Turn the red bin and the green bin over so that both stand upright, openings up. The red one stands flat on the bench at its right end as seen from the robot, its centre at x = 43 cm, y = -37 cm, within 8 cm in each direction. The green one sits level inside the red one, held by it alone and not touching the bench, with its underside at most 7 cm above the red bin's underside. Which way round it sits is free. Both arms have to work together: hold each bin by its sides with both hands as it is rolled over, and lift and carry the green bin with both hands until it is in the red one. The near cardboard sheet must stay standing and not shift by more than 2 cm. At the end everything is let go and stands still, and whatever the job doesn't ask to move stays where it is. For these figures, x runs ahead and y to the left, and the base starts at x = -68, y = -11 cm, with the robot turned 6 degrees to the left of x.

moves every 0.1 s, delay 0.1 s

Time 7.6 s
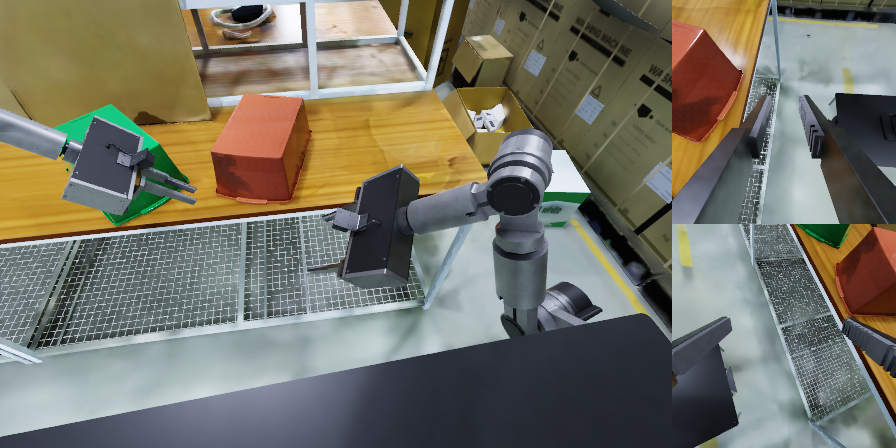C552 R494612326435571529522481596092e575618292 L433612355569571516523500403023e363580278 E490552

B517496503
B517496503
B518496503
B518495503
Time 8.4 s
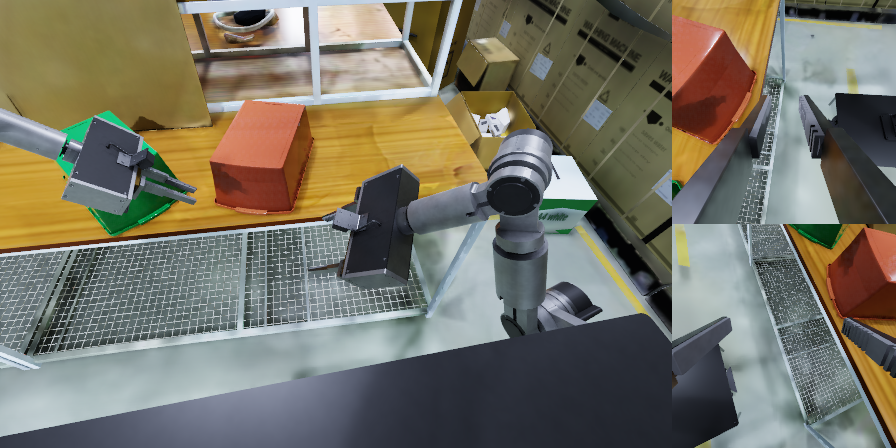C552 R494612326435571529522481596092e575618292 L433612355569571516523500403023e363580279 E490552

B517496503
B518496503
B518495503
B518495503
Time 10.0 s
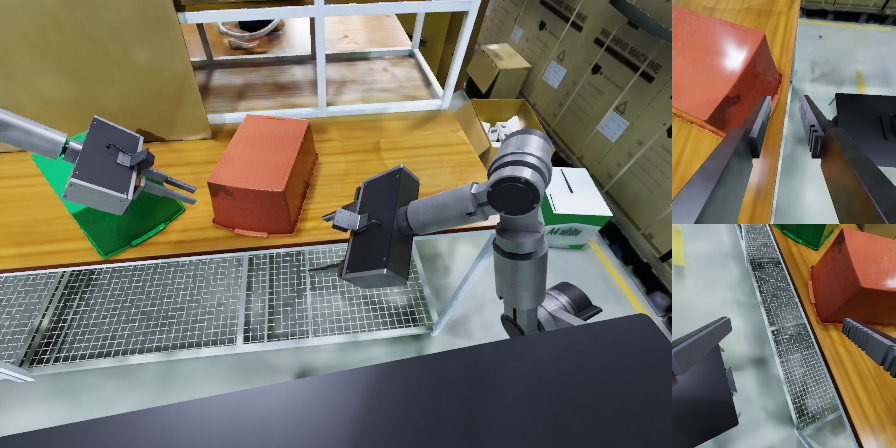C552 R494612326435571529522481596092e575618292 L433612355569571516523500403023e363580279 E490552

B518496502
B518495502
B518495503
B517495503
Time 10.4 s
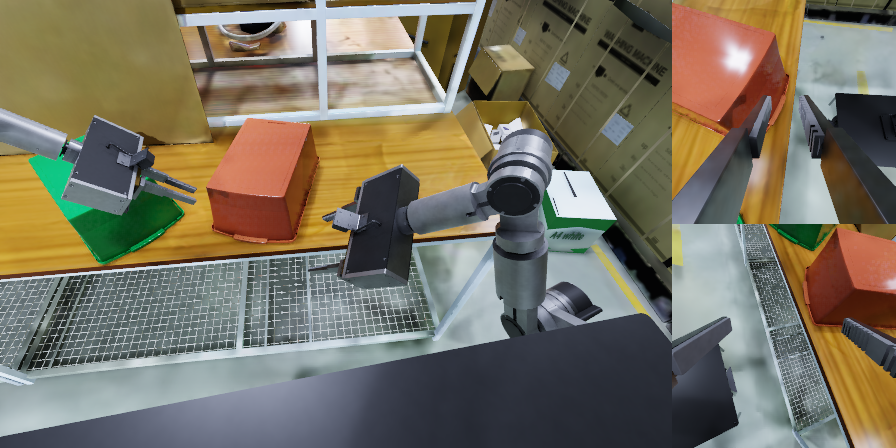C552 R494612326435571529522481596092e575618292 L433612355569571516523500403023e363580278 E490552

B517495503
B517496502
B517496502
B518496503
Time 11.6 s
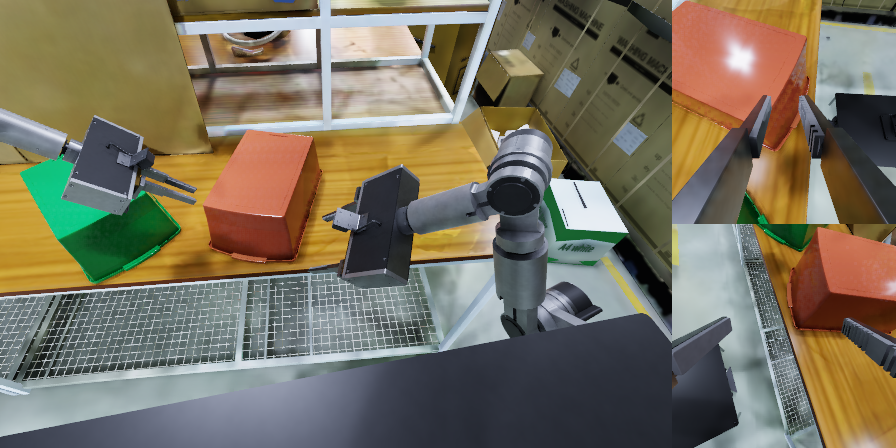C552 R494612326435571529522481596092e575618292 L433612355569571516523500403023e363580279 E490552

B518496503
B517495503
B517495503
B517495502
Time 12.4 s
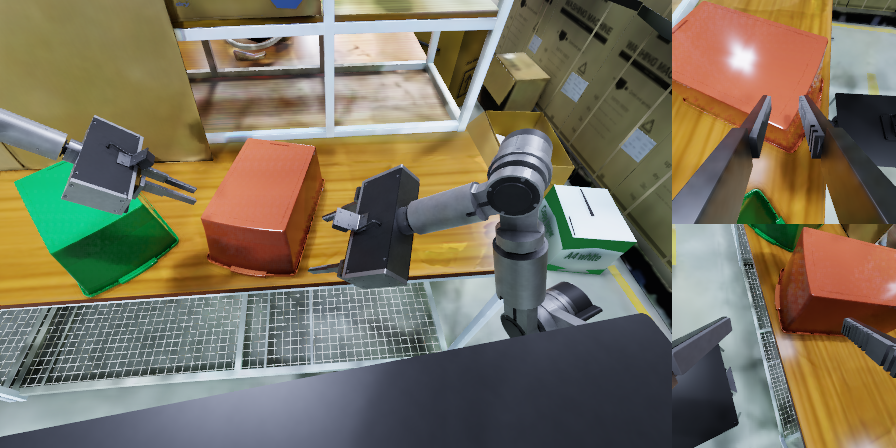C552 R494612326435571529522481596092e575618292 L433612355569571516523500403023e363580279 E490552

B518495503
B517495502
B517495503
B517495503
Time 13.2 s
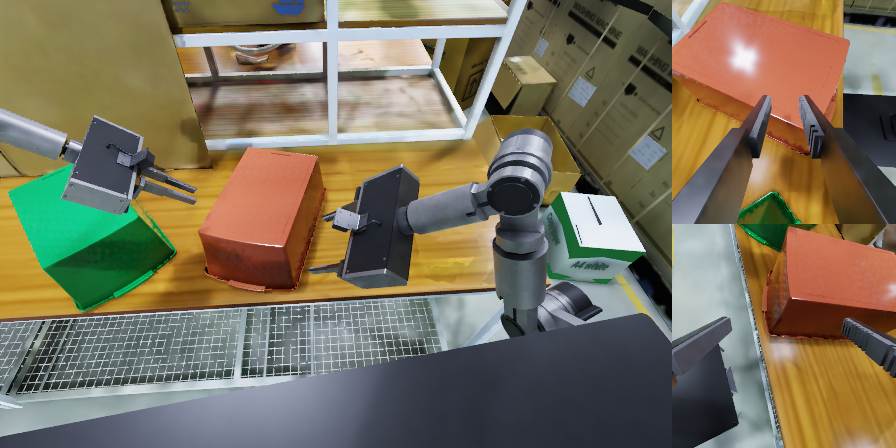C552 R494612326435571529522481596092e575618292 L433612355569571516523500403023e363580279 E490552

B518495502
B517495503
B517495503
B517495503
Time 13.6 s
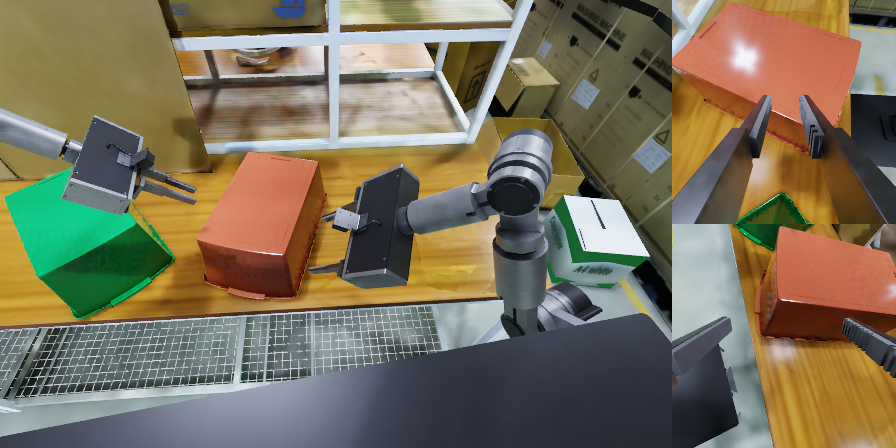C552 R494612326435571529522481596092e575618292 L433612355569571516523500403023e363580279 E490552

B517495503
B518496503
B518496502
B518496502
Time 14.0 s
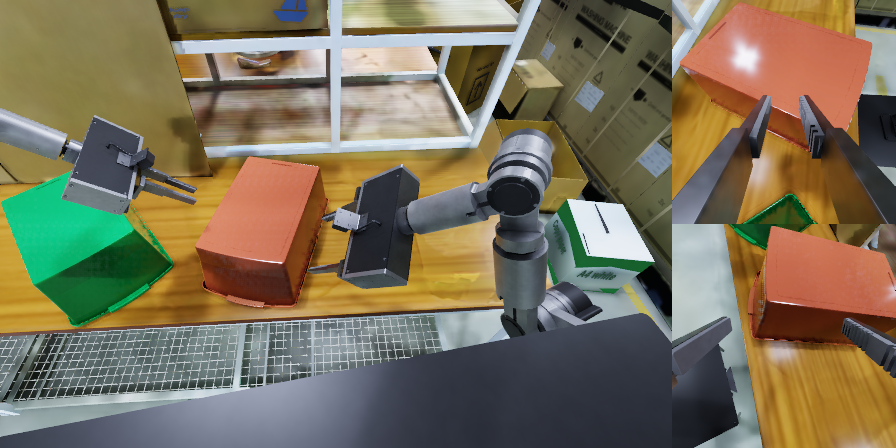C552 R494612326435571529522481596092e575618292 L433612355569571516523500403023e363580278 E490552

B517495503
B517495503
B517495503
B517495503
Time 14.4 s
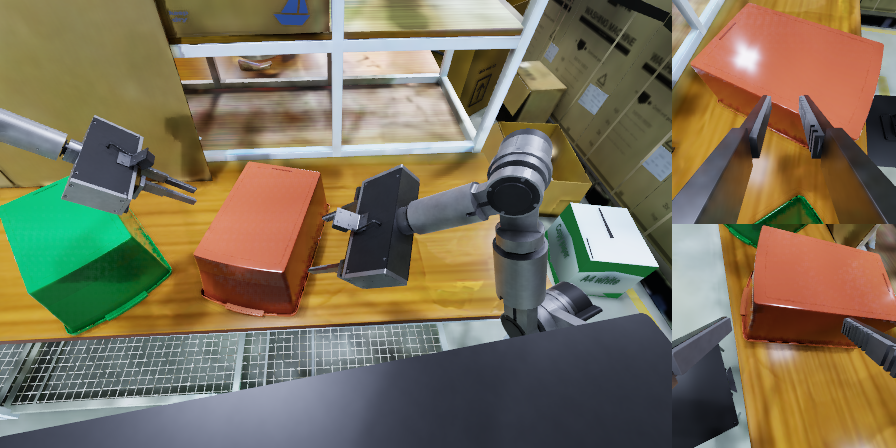C552 R494612326435571529522481596092e575618292 L433612355569571516523500403023e363580279 E490552

B518495502
B518496502
B518496503
B517496503
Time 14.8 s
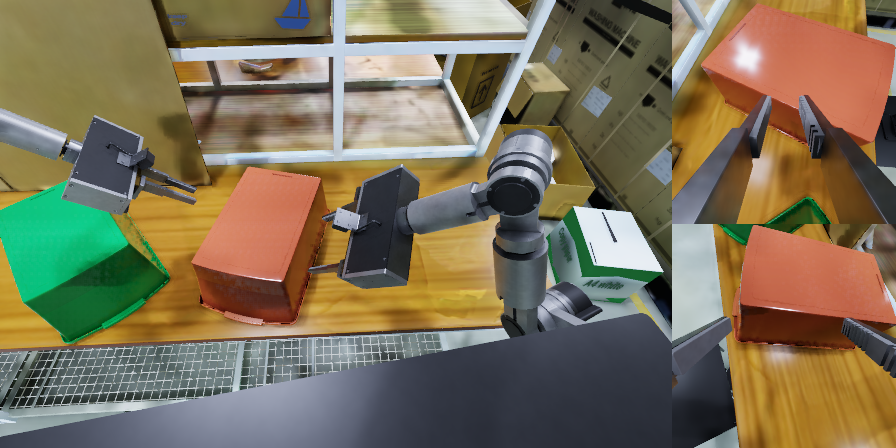C552 R494612326435571529522481596092e575618292 L433612355569571516523500403023e363580278 E490552

B517495503
B517495503
B517495503
B513496502
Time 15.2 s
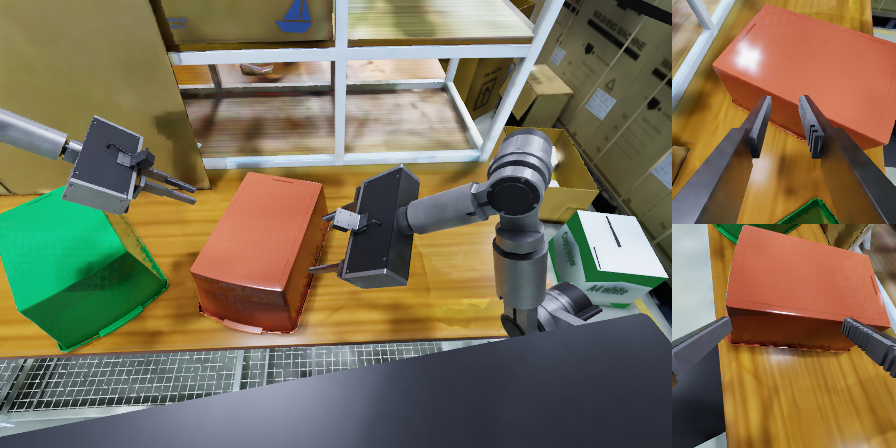C552 R494612326435571529522481596092e575618292 L433612355569571516523500403023e363580278 E490552

B508498501
hold
hold
hold
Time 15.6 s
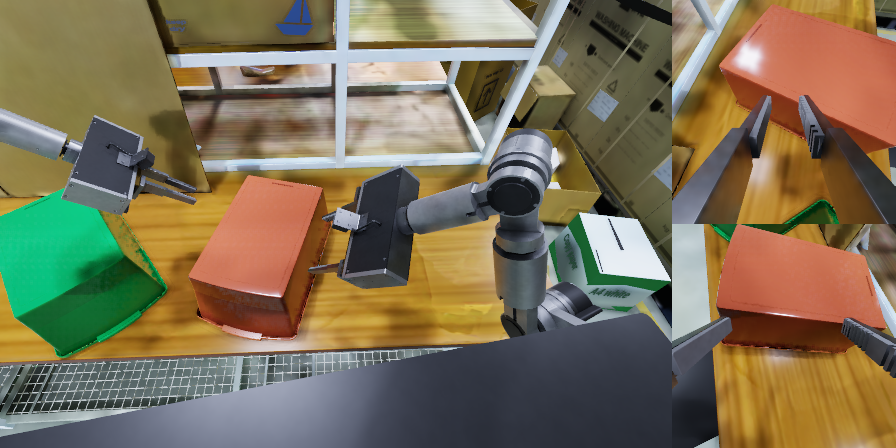C552 R494612326435571529522481596092e575618292 L433612355569571516523500403023e363581278 E490552

hold
R499506503 L500506502
R499512506 L499512505500499500500
R499519507500499499500 L499519506
R498525507 L499524505500499500500
R497530505 L500530503
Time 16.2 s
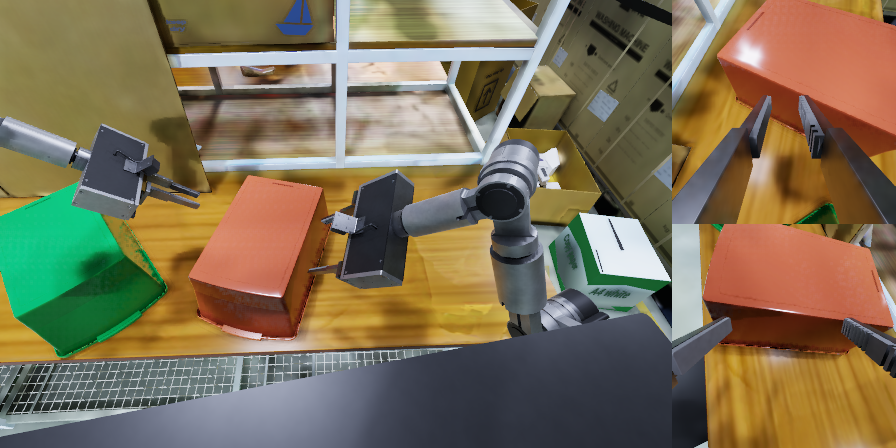C552 R493619329435571529521480596092e579621288 L433620357568571517524500403023e365584278 E490552

R497534504 L500534502
R497535503 L501535501
R497536501 L502535500
R496532500 L503531499
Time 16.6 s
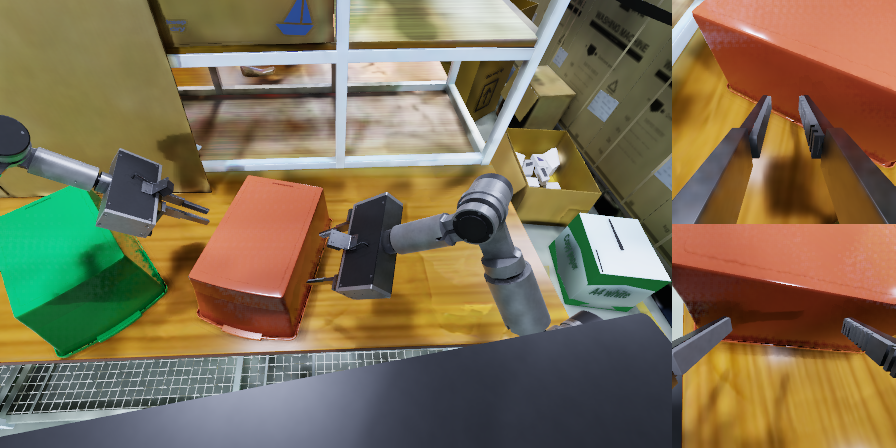C552 R491634331435571529521480596092e584626281 L433635357568571517524500403023e367590276 E490552

R495527501 L505527498
R493520502 L506521498
R492516502 L507516498
R492509501 L507509499
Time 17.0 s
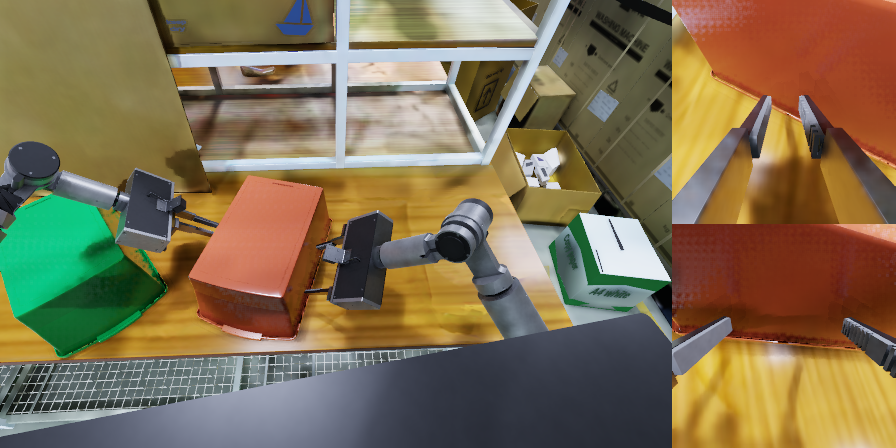C552 R489643332436571529522480596092e586628276 L435643357568571517524500403023e370594275 E490552

R493503501 L506504498
R494500501 L505501498
R496500501 L504500499
R497499500 L503498500
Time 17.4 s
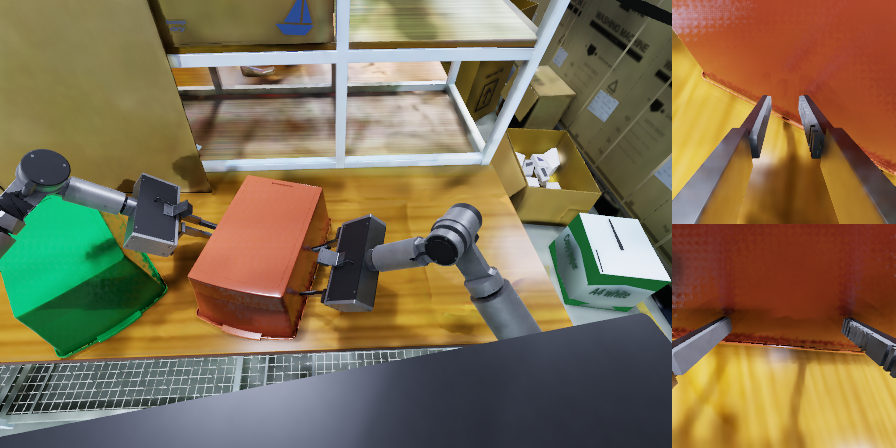C552 R486646332436571529522481596092e585628276 L437646357568571518524501403023e370596274 E490552

R497497500 L503497499
R497496500 L503496498
R497494500 L504495498
R497491500 L504492498
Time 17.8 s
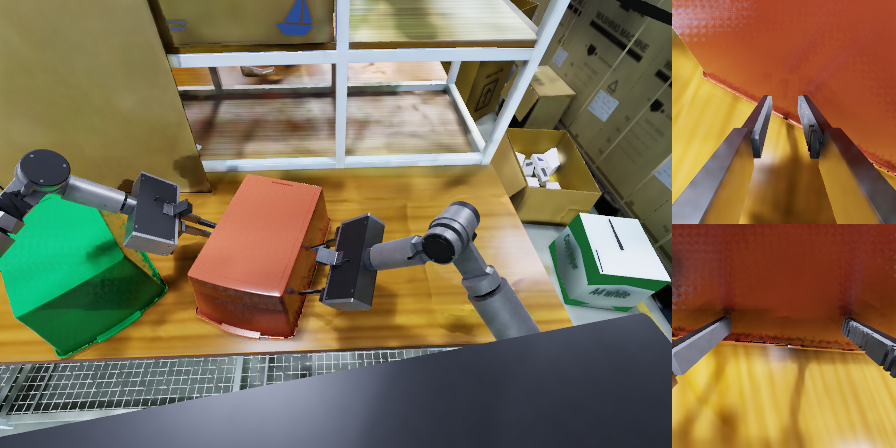C552 R486646332437572529522481596092e584627277 L437645357567572518525502403021e370595274 E490552

R497488500 L504488498
R497486500 L503487499
R497485500 L503487499
R497486500 L503488498
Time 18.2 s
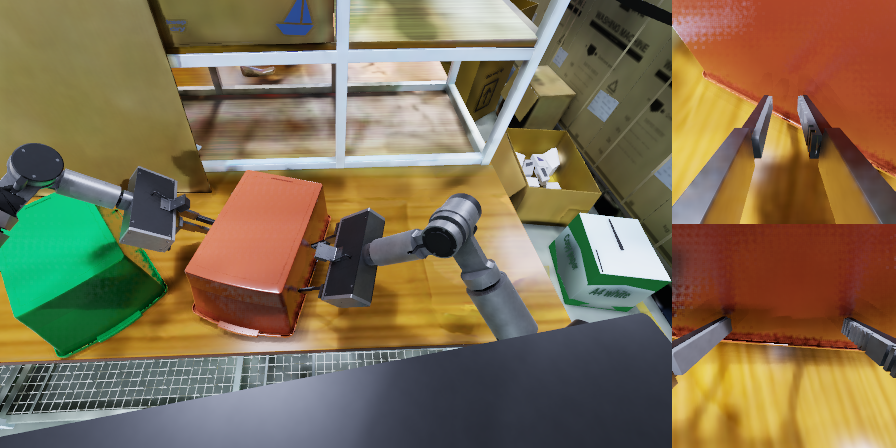C552 R486641332438573529523482596092e582626279 L437640357567572519525502403021e370594275 E490552

R497488500 L503488499
R498492501 L503493499
R498496500 L504497499
R497497499 L504498498
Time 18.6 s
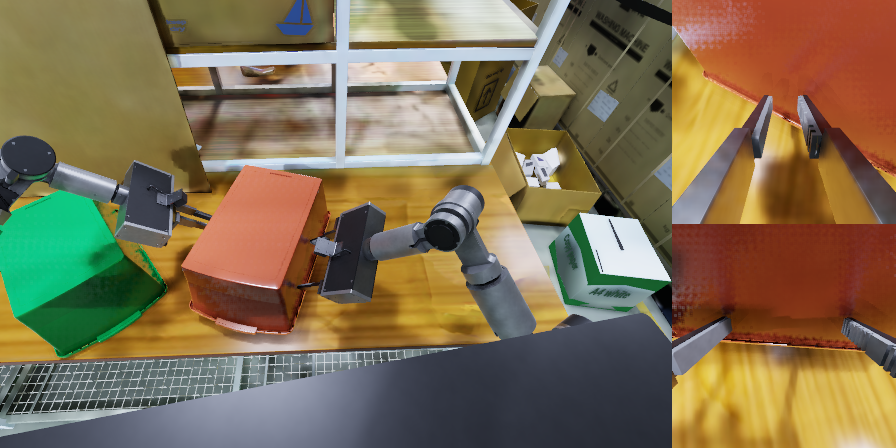C552 R486639332437573529523482596092e581626280 L436638357567572519525502403021e369593275 E490552

R498497500 L503498498
R498497500 L503498499
R497497500 L503498499
R498497500 L504498498
R498497500 L504498498
R498497500 L503498498
R497497500 L503498499
R497497500 L504498499
R498497500 L503498498
R498497500 L503499498
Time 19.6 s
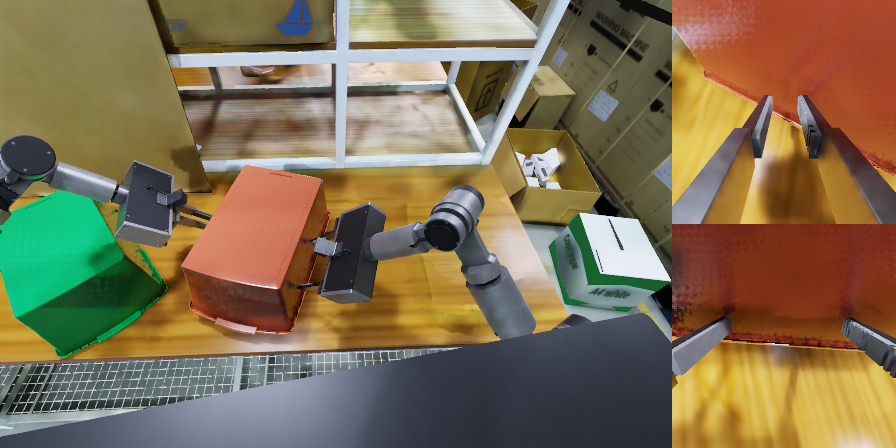C552 R486639332438573529523482596092e581626280 L437638357567572519525502403021e369593275 E490552

R498497500 L504499499
R498498500 L503498499
R497497500 L503498498
R497497500 L504498498
R498497500 L503498498
R498497500 L503498498
R500487500496498505500 L504490498
R502477500491498508500 L506482498499499499500
R504470500487498511500 L509475497500499497500
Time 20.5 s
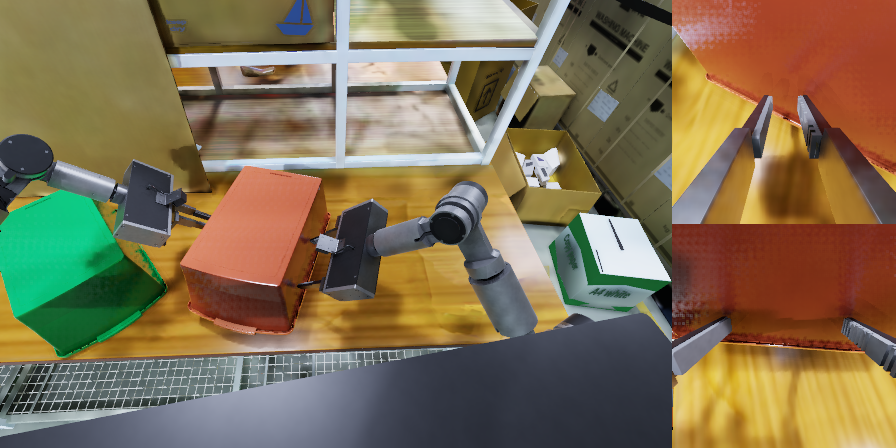C552 R487634332433571523522490597092e581625282 L437634356567572519526501404021e369593275 E490552

R506466500484498514500 L510471496501499497500
R511462500481497516500 L513470494501499496500
R515460500478497517500 L516468492501499495500
R518463500478498517500 L519471491501498495500
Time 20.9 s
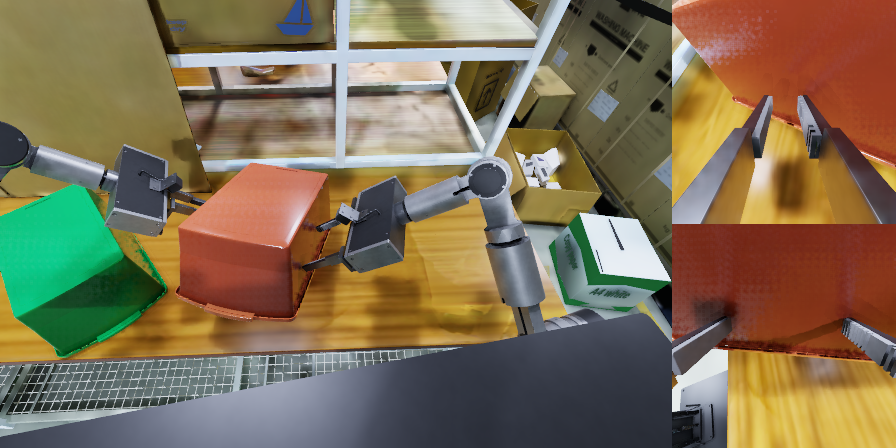C552 R492619332418557501518524595092e582622286 L442622354570568522528501404021e368593275 E490552

R520466500478499517500 L522474490501498494500
R524471501477500516500 L524479489501497495500
R527475501476500515500 L526482489501497495500
R529479501476501514500 L529486489501497496500
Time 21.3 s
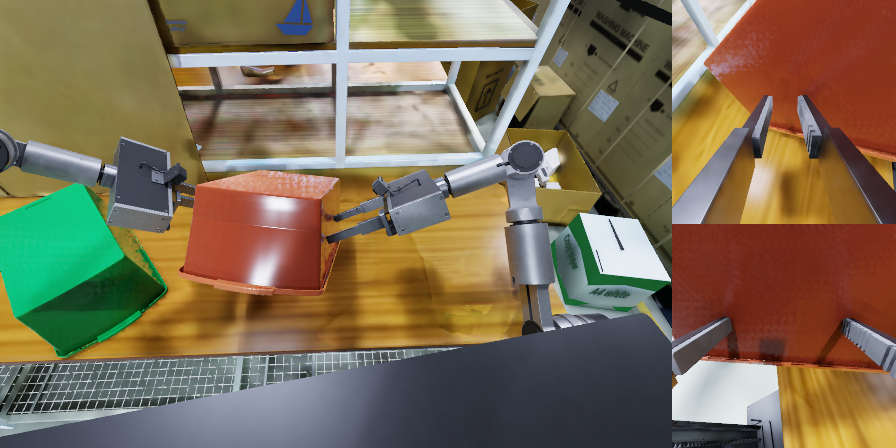C552 R502606332407532485508560579092e584622288 L451612350573563526533501406021e369595273 E490552

R530483502476503513500 L530490489501496497500
R532488504475505512500 L533494491501496498500
R534492505474506510500 L535496492500497498500
R535495506474507508500 L536498493500498498500
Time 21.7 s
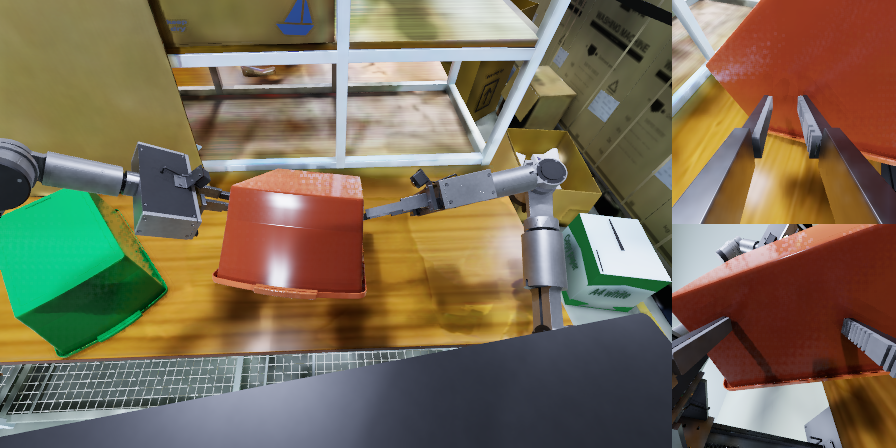C552 R517601334402508484499587549092e587623284 L465610346573560532539501408021e374600273 E490552

R536498507474508507500 L537501495
R537501509474509505500 L538503498500499499500
R537502510474510504500 L539503500
R537504511474511502500 L539504503501501498500
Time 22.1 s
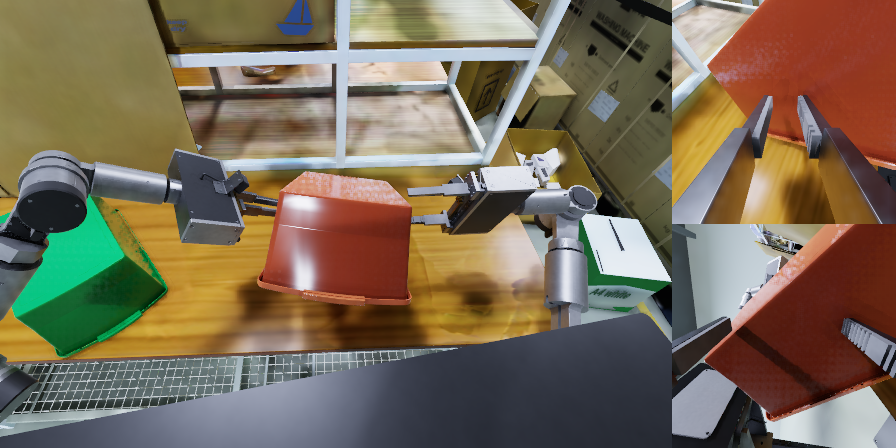C552 R533601338400496497495599511092e593626278 L481612346573560533540501409021e385603276 E490552

R538506513474512500500 L540504505501502498500
R538506514475512498500 L540505506501502498500
R538506515475511497500 L539504507501503498500
R538507517474511495500 L539505508500503498500
